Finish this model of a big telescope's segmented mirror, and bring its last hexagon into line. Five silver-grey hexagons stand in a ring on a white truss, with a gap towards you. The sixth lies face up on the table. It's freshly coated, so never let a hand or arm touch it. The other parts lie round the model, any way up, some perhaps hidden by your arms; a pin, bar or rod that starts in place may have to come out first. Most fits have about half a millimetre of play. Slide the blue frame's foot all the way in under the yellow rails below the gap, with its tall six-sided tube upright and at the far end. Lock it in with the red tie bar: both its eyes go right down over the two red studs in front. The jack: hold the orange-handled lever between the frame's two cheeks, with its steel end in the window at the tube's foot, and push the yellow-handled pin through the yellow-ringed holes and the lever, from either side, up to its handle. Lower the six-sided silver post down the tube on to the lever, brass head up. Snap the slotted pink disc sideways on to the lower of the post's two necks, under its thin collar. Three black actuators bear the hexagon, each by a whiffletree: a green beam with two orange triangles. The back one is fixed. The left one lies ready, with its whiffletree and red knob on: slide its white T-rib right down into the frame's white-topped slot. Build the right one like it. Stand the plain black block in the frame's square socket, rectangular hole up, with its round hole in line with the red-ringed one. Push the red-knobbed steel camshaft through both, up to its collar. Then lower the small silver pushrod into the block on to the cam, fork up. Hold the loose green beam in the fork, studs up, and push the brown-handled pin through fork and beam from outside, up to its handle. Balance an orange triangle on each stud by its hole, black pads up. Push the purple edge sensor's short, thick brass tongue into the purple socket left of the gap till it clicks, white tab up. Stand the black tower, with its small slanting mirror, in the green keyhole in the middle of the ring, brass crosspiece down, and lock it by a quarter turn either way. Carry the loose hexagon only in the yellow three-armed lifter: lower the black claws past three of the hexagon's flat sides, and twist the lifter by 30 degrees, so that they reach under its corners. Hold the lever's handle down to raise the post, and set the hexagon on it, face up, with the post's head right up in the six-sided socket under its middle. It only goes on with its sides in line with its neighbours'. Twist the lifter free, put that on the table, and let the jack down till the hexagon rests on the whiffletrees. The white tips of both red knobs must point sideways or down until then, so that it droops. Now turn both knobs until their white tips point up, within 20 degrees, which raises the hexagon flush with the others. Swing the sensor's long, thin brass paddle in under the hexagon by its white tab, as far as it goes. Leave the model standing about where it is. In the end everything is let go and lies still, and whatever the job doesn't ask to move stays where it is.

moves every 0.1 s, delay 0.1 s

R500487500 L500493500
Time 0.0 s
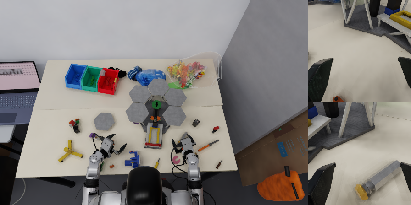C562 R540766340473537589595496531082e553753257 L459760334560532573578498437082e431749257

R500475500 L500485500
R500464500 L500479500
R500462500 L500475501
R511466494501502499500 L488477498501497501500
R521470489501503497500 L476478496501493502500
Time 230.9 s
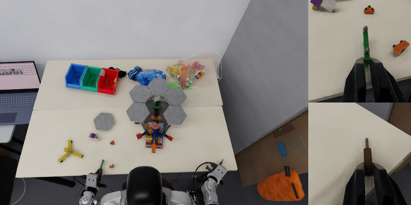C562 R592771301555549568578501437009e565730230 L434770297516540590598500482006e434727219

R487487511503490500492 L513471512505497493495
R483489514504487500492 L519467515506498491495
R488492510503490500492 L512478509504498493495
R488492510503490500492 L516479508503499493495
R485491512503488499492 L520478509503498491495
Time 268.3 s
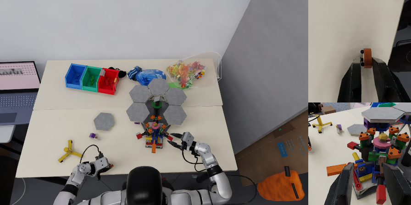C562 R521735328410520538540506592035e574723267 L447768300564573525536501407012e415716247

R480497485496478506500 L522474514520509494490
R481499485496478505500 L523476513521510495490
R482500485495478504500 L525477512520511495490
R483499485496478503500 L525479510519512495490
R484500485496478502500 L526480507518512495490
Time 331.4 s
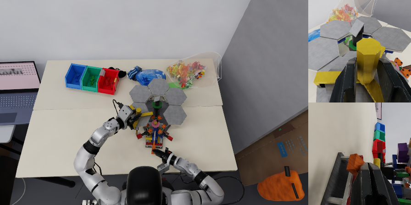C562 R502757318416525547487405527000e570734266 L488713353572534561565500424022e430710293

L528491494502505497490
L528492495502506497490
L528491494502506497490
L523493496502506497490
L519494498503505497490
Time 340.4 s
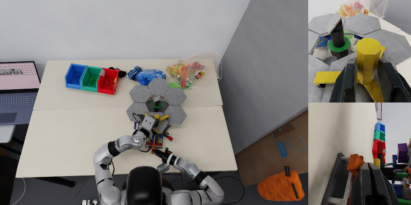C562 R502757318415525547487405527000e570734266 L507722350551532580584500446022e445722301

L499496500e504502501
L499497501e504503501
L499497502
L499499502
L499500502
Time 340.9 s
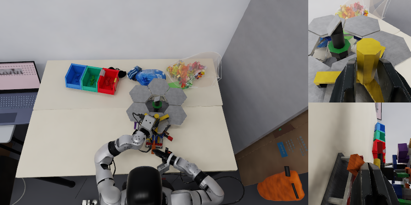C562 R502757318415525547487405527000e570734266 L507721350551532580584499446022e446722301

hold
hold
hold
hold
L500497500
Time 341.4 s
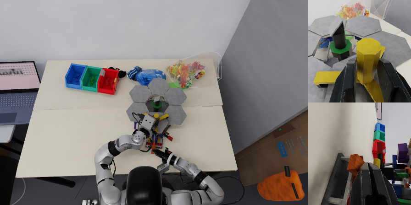C562 R502757318415525547487405527000e570734266 L507721350551532580584500446022e446722301

L500493500
L500488500
L500485499
L487476503501500493490
L475467506503499486490e485502494
L461460508507498481490e477507489
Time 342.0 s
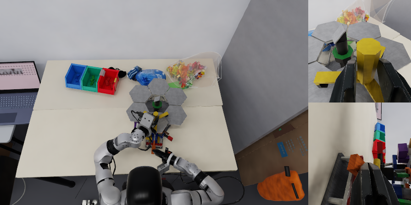C562 R502757318415525547487405527000e570734266 L504714351551529581585498447022e445720301

L456460508509498481490
L453465509512496486490
L458471506512496489490
L462478504511496492490
L462489505509494495490
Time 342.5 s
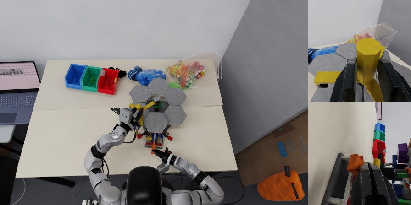C562 R502757318415525547487405527000e570734266 L486701355551507586585486450022e435723295

L460497507508492498490
L461503508508492500490
L465510509506492502490
L467517509503492503490
L469522510501492503490
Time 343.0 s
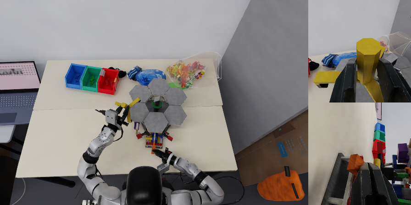C562 R502757318415525547487405527000e570734266 L469704358542499591590489459022e428727287

L470525510499492504490e495511487
L472527510499493504490
L472528509498493504490
L475531508497494504490
L477532507496494504490
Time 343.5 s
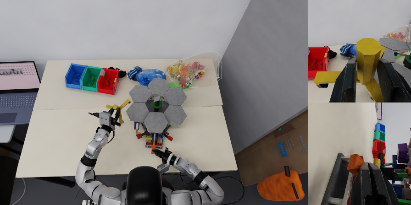C562 R502757318415525547487405528000e570734266 L457717362532504595595493469022e426731281

L478533507496494504490
L479536505495495504490
L480537504494495504490
L481538503494496504490
L483538502494496504490
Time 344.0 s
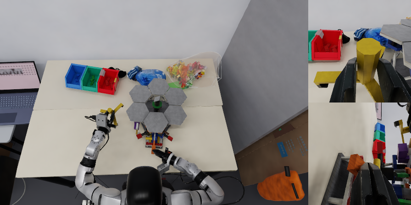C562 R502757318415525547487405528000e570734266 L447732364523514596597495478022e425734278

L483539500493496504490
L486535499494497504490
L488534498494497503490
L491531497494498503490
L493523497496499502490
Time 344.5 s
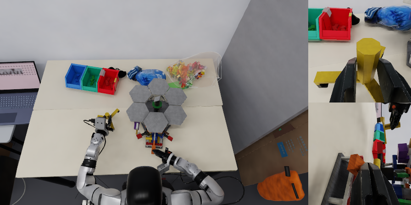C562 R502757318415525547487405528000e570734266 L441748364517524596599498484022e426737276

L495519497497499502490
L496517497497499502490
L497516497497500502490
L498513497
L499512497
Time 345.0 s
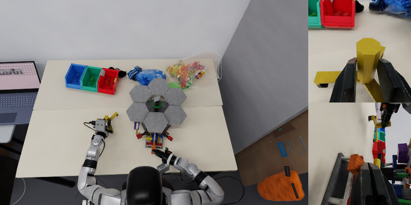C562 R502757318415525547487405528000e570734266 L438756363514530594599499485022e427739276

L500510498
L501510498
L501509498
L501509498
L500507499
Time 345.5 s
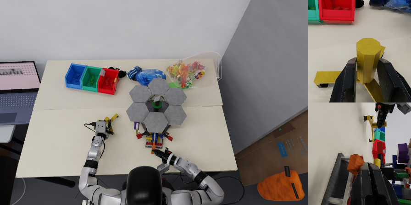C562 R502757318415525547487405528000e570734266 L438760363514530594599499485022e428740275

L501504499
L501502498
L502500498
L502500499
L502500499
hold
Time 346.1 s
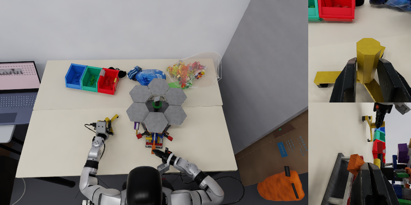C562 R502757318415525547487405528000e570734266 L438761363514530594599500485022e428741275

hold
hold
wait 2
L499502499
L499504500
L499506500
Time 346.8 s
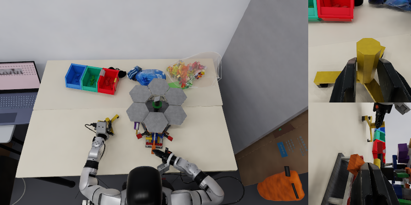C562 R502757318415525547487405528000e570734266 L439762362515530594599500485022e428741275

L499507500
L501505500
L501504500
L501503500
L501502500
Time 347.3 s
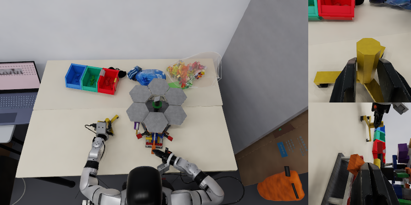C562 R502757318415525547487405528000e570734266 L438763362514530594599500485022e429741275

L501502500
L501502500
hold
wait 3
L500500500499500500514
L500500500499500500509
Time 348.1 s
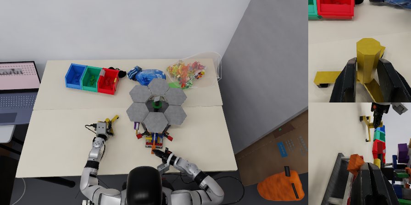C562 R502757318415525547487405528000e570734266 L438764362515530594599500485022e429741275

L500500500500500500507
hold
hold
hold
hold
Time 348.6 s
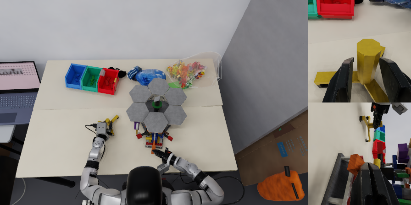C562 R502757318415525547487405528000e570734266 L438764362515530594599500485031e429741275

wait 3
R501498501 L499498495
R501496501 L498496490
R501494501 L498495486
R501492502 L497494486
R500490503 L497494486
R500488503502501502500 L496493486
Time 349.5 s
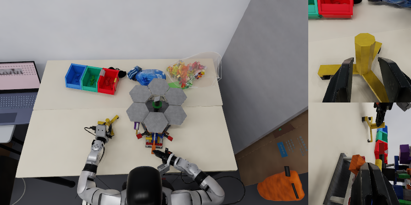C562 R502757317416528546485406529000e570734265 L438762358515530594599501484031e426741270

R500487504502501503500 L509492481501506497518
R500486504502501503500 L520490476503513494518
R500488504502501502500 L518491483503511495510
R500488504503501502500 L520491484503512494500
R500488504503501502500 L524491482503514494500
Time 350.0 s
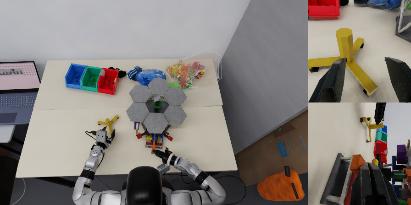C562 R502755317416528546485406530000e571732265 L444760350528527592596497472048e424740264

R500487504502501502500 L529491477504518493500
R499486504 L530491478505519493500
R499486504502501502500 L529491480505519493500
R499486504503501502500 L529493480505519493500
R499486504503500502500 L529497481504520494500
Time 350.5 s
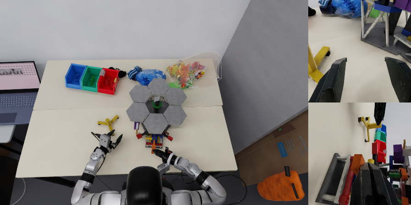C562 R502753317416528546485406530000e571731265 L457756342554517583584491447048e423740261

R499486503502500502500 L528499482504520494500
R499486503502500502500 L525502486504519495500
R499485503503501503500 L524502489505518496500
R499487504503501503500 L515504493503512498500
R499488504503501503500 L512505494502511498500
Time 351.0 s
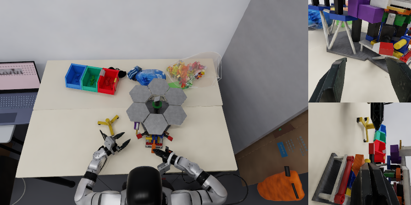C562 R502751317416529546484406530000e572730266 L469754336576505565565490424048e425742263

R499490504503500503500 L513505495502511498500
R499490504503500503500 L513504497502510498500
R499490504503500503500 L510505497501508499500
R499490504503501503500 L508505498500507499500
R500492504503501502500 L508505499500506499500
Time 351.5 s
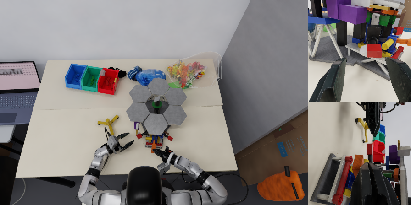C562 R502750317416528546485406530000e572730266 L474754335585501553552492415048e428744268

R500494503 L508505499501506499500
R499496501 L508505499501506499500
L507504499500505500500
L504504499499503500500
L502503499
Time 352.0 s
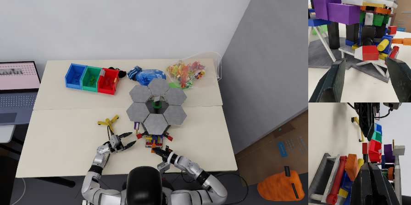C562 R502748318416526547487405528000e572730266 L477755336589499545545494411048e430745271

L501503499
L501502499
L501502499
L501502499
L501502499
hold
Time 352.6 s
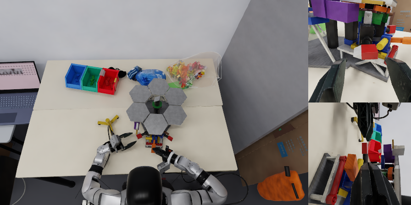C562 R502748318416526547487405528000e572730265 L478755335590499544544493411048e431745271

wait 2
R514494504504504503500
R527488509507509506500
R528488509507509506500
R530494510508510506540
R535501510508511506540
R539507510508512505538
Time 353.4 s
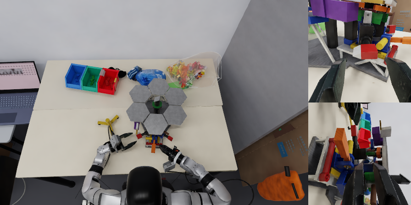C562 R512745321421514559498402521021e574726261 L478755335590499544544493411048e431745271

R538513509507511503518
R535518507506511502506
R531520505504509501500
R521516502502506501500
R516517501500505500500
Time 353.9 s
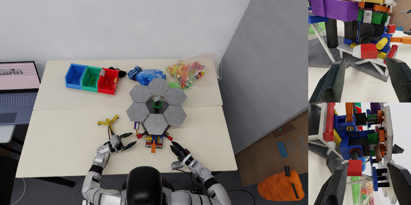C562 R527750325431504572506401511049e573728257 L478755335590499544544493411048e431745271

R512518500500504500500
R512519500499504500500
R509515500
R503510502
R498507503
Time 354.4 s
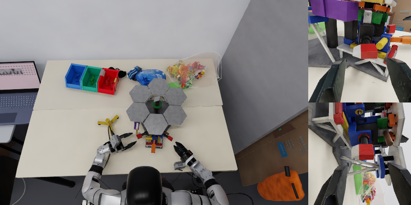C562 R531755326435502576508401509049e572731256 L478755335590499544544493411048e431745271

R495505504
R495506504
R496506505
R497506504
R499506501
